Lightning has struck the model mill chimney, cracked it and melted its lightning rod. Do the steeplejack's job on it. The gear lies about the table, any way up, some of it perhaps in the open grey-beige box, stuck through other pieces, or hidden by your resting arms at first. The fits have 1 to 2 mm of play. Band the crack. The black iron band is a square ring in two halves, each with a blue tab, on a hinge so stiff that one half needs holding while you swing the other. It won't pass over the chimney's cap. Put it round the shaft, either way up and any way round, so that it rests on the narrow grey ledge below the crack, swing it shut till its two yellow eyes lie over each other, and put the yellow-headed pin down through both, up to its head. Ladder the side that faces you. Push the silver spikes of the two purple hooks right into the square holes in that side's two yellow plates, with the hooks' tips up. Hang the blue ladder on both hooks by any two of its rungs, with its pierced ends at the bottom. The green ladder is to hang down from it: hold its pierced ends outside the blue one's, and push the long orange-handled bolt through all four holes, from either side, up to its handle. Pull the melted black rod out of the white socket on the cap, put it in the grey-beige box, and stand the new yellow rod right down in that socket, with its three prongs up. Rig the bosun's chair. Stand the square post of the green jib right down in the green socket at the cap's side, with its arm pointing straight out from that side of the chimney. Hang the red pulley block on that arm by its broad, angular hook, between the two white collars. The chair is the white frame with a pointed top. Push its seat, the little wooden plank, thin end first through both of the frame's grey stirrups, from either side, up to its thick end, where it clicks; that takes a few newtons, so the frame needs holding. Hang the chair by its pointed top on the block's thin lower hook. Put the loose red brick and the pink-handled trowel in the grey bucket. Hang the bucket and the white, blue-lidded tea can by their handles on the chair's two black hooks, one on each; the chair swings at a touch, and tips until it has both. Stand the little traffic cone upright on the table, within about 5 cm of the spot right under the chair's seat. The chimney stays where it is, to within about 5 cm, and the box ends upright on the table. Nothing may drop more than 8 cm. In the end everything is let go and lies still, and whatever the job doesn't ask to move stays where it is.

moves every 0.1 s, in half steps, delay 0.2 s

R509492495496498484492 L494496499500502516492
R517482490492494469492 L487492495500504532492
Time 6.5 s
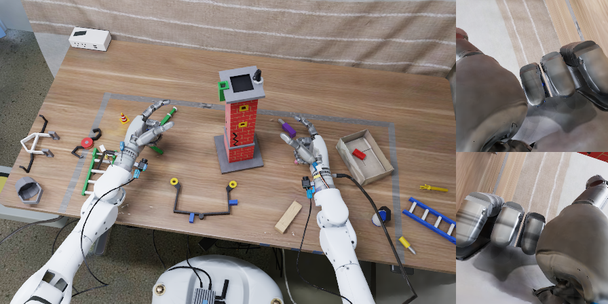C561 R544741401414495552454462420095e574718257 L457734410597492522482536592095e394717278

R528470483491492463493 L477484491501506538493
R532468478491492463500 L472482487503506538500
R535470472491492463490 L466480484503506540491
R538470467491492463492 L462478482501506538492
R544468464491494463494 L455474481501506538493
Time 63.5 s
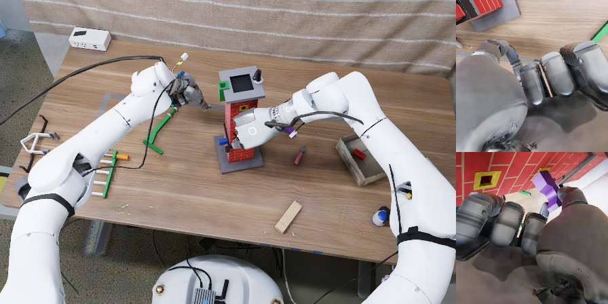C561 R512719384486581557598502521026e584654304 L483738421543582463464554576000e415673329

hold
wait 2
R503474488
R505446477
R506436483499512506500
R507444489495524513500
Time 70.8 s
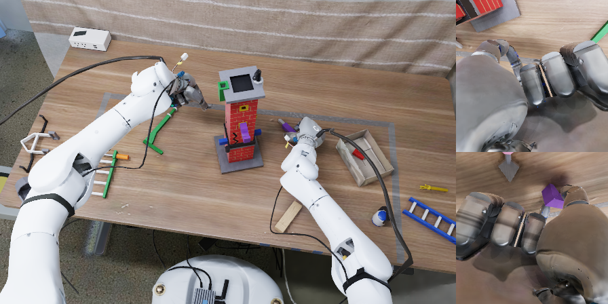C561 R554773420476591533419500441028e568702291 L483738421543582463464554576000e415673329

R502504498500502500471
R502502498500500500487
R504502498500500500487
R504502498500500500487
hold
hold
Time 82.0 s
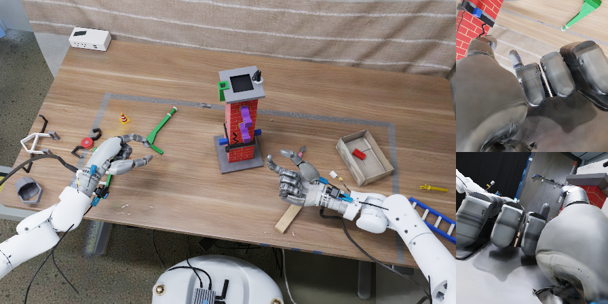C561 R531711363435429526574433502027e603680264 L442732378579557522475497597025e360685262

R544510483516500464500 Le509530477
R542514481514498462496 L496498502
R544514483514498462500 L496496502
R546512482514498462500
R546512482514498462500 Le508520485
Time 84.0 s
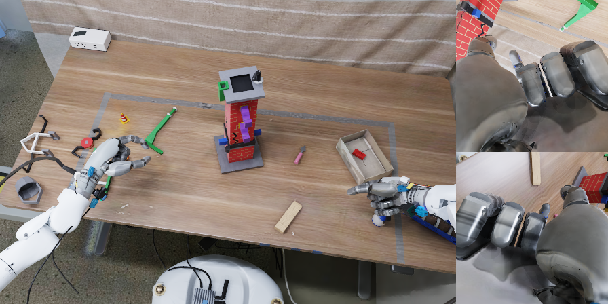C561 R583732347412547495457416467026e608663241 L442732378579557523475497597025e362690257

R560526481500486468495
R539518485498492480500e499518494
R539518485498490480500e500520498
R549520490499486476500
R539516493500490480500
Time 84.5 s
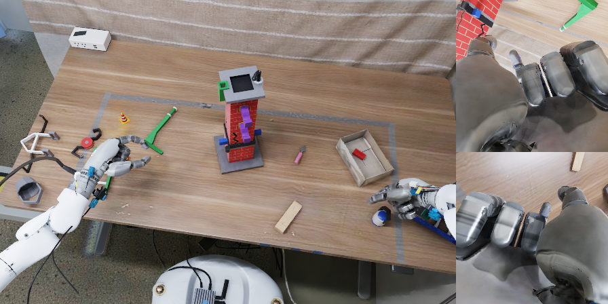C561 R598738343430571486439432459021e608665239 L442732378579557523475497597025e362691256

R547522486498490480500e500514496
R561526485497486474500e500520496
R545520491498490482500
R547520492498492482500
R563526490499488476500
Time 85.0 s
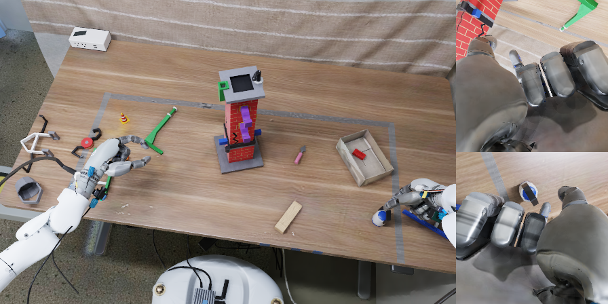C561 R610743341448583479432445451021e608667239 L442732378579557523475497597025e362691256

R559526487497488478500e498522496
R557528485495490478500e498530496
R558528493500488480500
R558524495500488480500
R566528492498490480495
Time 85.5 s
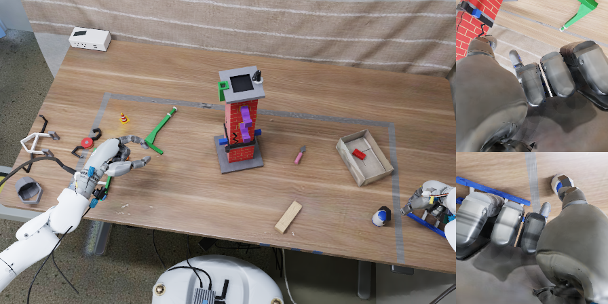C561 R625748340470592474428460443021e607670239 L442732378579557523475497597025e362691256

R569532492497488478495e496530500
R574532493499488476500e494542499
R534520500503496492500
R539520503505496489500
R561524507506492483500
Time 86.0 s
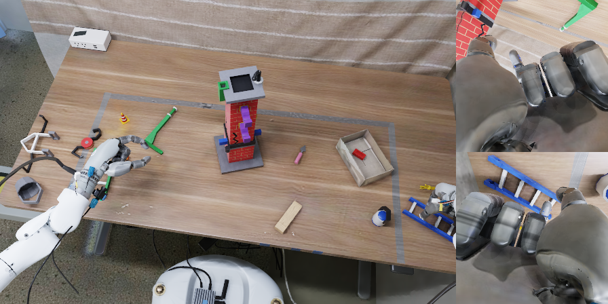C561 R639754339489595471429472436016e607674239 L442732378579557523475497597025e362691256

R567532502504490481500e490540501
R548526498503494488500e488546499
R527522511507496491500
R533516520508492487500
R528518517507492487500
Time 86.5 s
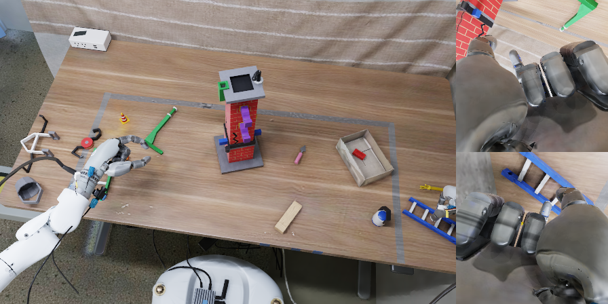C561 R651760341504597475432485429016e605681239 L442732378579557523475497597025e362691256

R523520509505494489500e491526505
R519516508503496492500e491526505
R509510505
R507502507502498496500
R503504510501496494500
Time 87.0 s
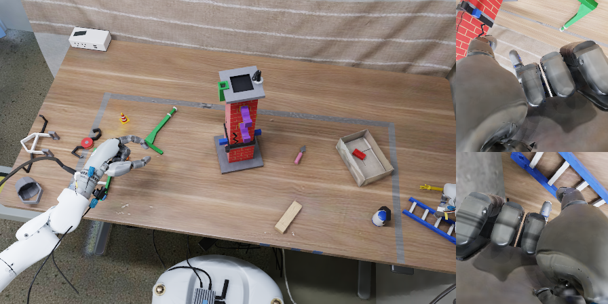C561 R656763346515597481436495424016e604685240 L442732378579557523475497597025e362691256

R501508510501494492500
R501508510501494492500
R499508510501494494500
R499506508
R502504502e494512503
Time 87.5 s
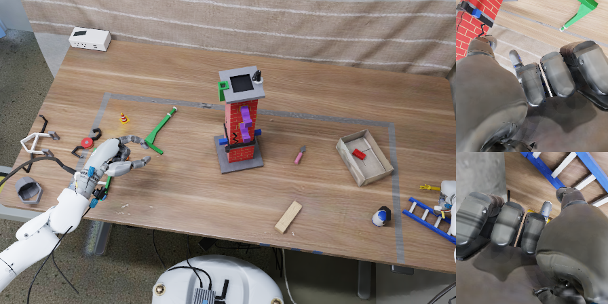C561 R656764349522596484440500420016e603686241 L442732378579557523475497597025e362691256

R504502498e496512500
R504500498
R506498497
R506500497
R506500497
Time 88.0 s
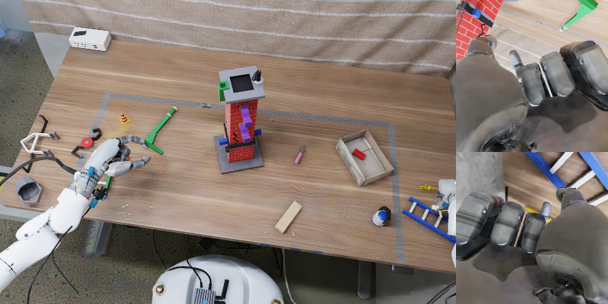C561 R655765350522596485441501419016e603687242 L442732378579557523475497597025e362691256

R504500498
hold
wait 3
R502518498498500498500
R503532496
R500536498
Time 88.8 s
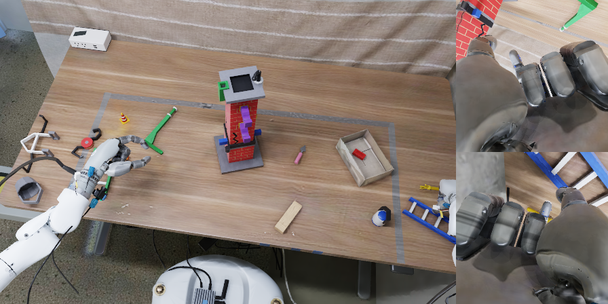C561 R656765349522596484440501420016e603688242 L442732378579557523475497597025e362691256

R502528500
R500514502
R500510502
R500512502
R500516500
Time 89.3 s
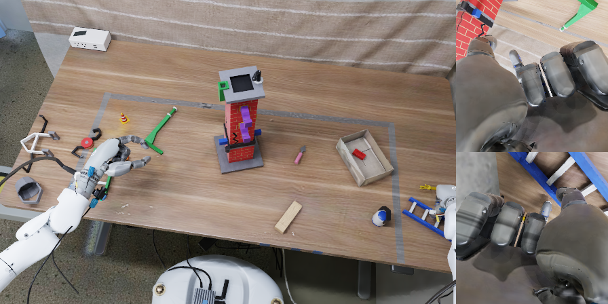C561 R657771348523596483440500420016e602690243 L442732378579557523475497597025e362691256

R500516500
R500512502
R500508502
R500506504
R500502504500498500485
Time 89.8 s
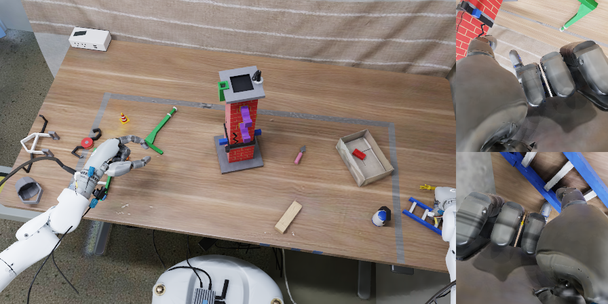C561 R657775348523596483440500420016e601691244 L442732378579557523475497597025e362691256

R498502502500498500485
hold
hold
hold
hold
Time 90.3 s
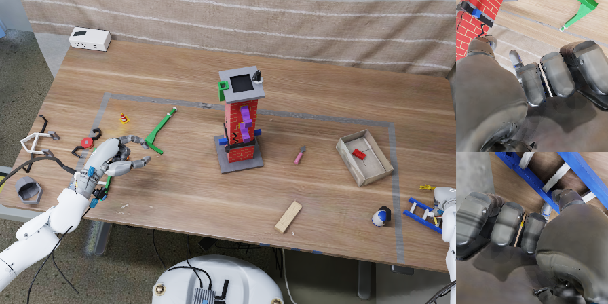C561 R657775348523596483441500420005e601690243 L442732378579557523475497597025e362691256

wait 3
R496470502502498498498
R494442503502496496498
R487428512503484488498
R478430517502472480498
R466438516499468476498
R465440514499468474498
R458432515501466476498e504478467
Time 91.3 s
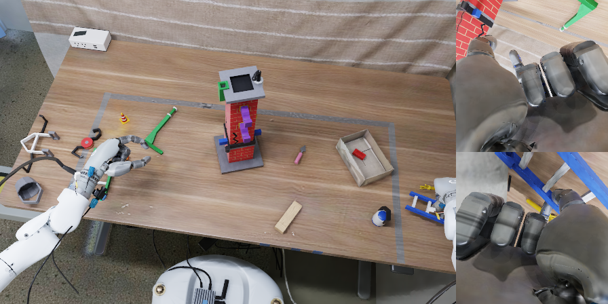C561 R654761351535593488453507412005e604685239 L442732378579557523475497597025e362691256

R452424518503466477498e502488464
R440412519515474490498
R436404522524480501498
R434404518527482503498
R433404516524482501498
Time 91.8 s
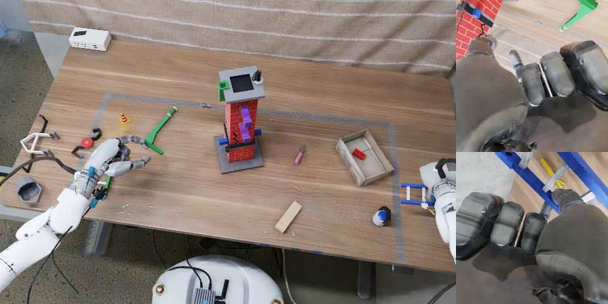C561 R639740357550586509481521404005e604681229 L442732378579557523475497597025e362691256

R439418513531484502498
R451430510537488506498
R460452501537490506498
R464456502536488500498
R468464500533486492498
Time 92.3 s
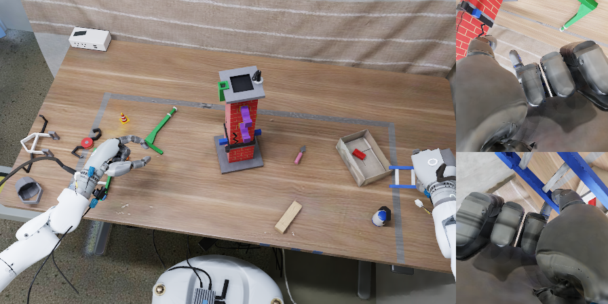C561 R626722361546581537493544411005e601685219 L442732378579557523475497597025e362691256

R472468499530484484498e475528473
R476476499525486477498
R478482501521490473498
R480488500517496470498
R484492500514500466498
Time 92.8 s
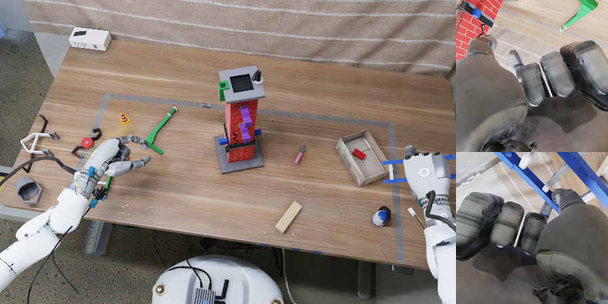C561 R619713362549560563513566426005e595693212 L442732378579557523475497597025e362691256

R482494500514500466498
R482494500512500466498
R484494500512502466498
R484492500514502466498
R484492500514500466498
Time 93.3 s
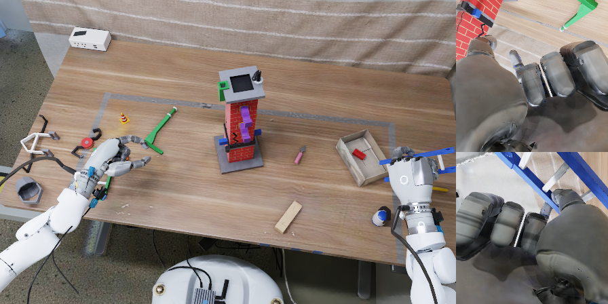C561 R615710362564533569536567435005e592695210 L442732378579557523475497597025e362691256

R488492501512500466498
R492490501514500466498
R490488503516498466498
R492490503518496468498
R492490503518496468498
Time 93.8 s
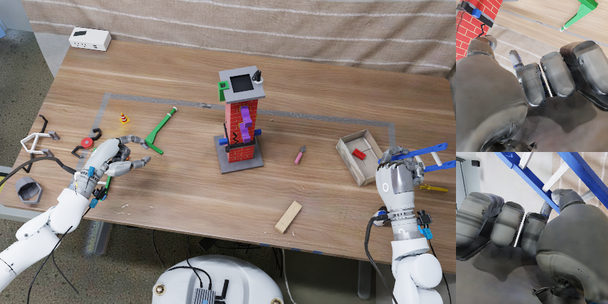C561 R611706362569497572560558444005e590700212 L442732378579557523475497597025e362691256

R494490503518496468498
R494488503518496466498
R496488502518496466498
R496486502518496468498
R493482505508490479498
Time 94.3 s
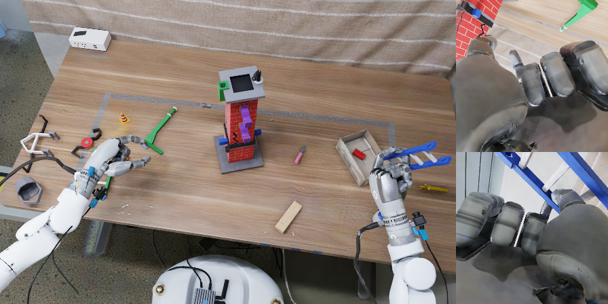C561 R607704362559465573579543456005e589704218 L442732378579557523475497597025e362691256

R491478505495486489498
R488474501482482500498
R486478500473480511498
R480482498469480514498
R477482497469480514498
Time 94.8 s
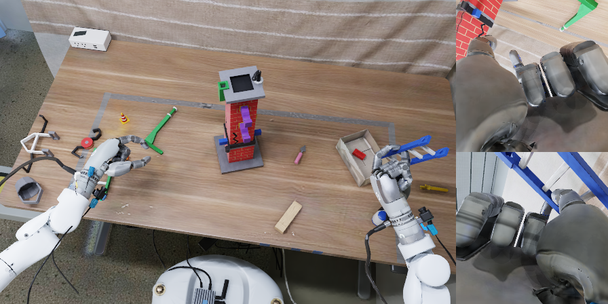C561 R605701364548466581586536464005e593699219 L442732378579557523475497597025e362691256

R475478497469480508498
R473474497468480504498
R468466500469482494498
R462460501470486483498
R466462500474494501498
